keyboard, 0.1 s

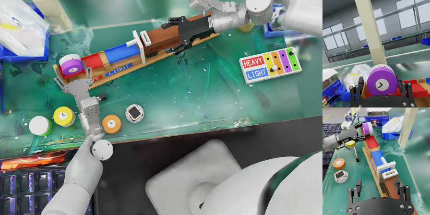R 20 754 380, -90 42 -10, -11 1 99, 70. L -266 794 300, -36 -21 91, 89 21 40, 70. Camera 948, 0 97 22, 100 0 0

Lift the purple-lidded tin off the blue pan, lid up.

L> d3 r4 s8
